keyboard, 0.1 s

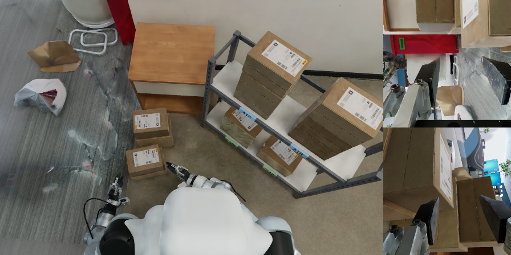R -103 1287 266, -84 16 51, -5 -97 22, 47. L -334 1285 216, 18 17 97, 4 98 -18, 47. Camera 1519, 1 94 34, 100 -1 0

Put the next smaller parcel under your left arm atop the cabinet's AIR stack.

R> a1 f7 w7 L> a2 f7 w6 x1
